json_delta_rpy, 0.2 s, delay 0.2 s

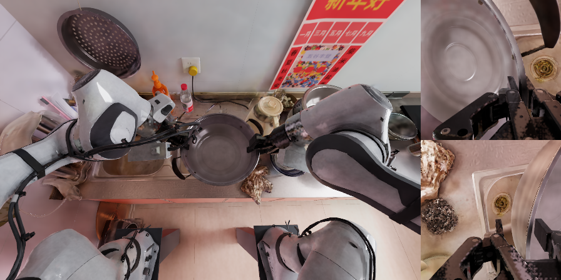R 332 -169 284, 2 43 -90, 9 90 43, 43. L 354 83 283, -5 -44 -90, 7 90 -44, 12. Camera 131 4 825, 42 -2 -91, -2 -100 2

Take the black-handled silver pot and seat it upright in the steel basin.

{"right": {"position": {"x": 0.1, "y": -0.6, "z": -0.3}, "grip": 0.00}, "left": {"position": {"x": 0.4, "y": -0.1, "z": -0.1}, "grip": 0.00}}
